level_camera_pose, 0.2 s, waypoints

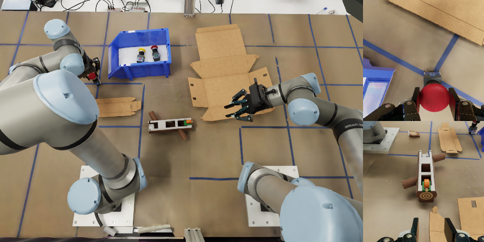R 203 785 300, -76 64 -7, -9 0 100, 36. L -427 877 517, 0 100 -1, -87 0 -49, 40. Camera 959, 1 95 31, 100 -1 0
R551696325424564493491500600036 L393719379500600499413500451040

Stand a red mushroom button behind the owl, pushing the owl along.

R551696325423564493491500600036 L393709380500600500413500450000
